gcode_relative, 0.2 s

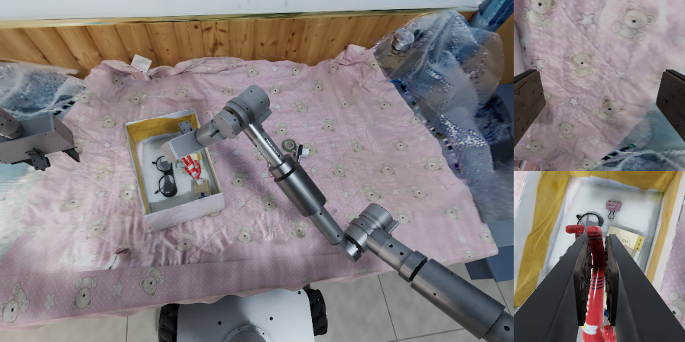R 524 151 209, 33 40 -85, 51 -84 -19, 8. L 506 473 197, 8 4 -100, -27 96 1, 75. Camera 153 27 872, 40 -9 -91, -7 -100 6

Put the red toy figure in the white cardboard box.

T1 G91 G1 X-10.9 Y34.7 Z-44.1 A0.0 B-0.2 C-0.2 S3.3
T2 G91 G1 X0.0 Y0.0 Z0.0 A0.0 B0.0 C0.0 S74.3
